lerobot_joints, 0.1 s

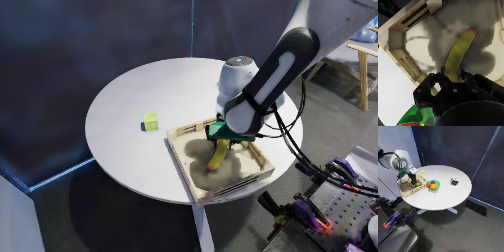R joints 13 31 -2 -132 2 162 56, 508 94 25, 0 -1 -100, 71 70 0, 53. Camera 208 491 601, 56 -44 -70, -61 -79 1
{"j1.pos": 13.4, "j2.pos": 30.7, "j3.pos": -2.2, "j4.pos": -131.6, "j5.pos": 2.1, "j6.pos": 162.3, "j7.pos": 55.8, "grip.pos": 60}

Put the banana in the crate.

{"j1.pos": 13.5, "j2.pos": 30.9, "j3.pos": -1.9, "j4.pos": -131.5, "j5.pos": 3.2, "j6.pos": 162.2, "j7.pos": 56.1, "grip.pos": 70}
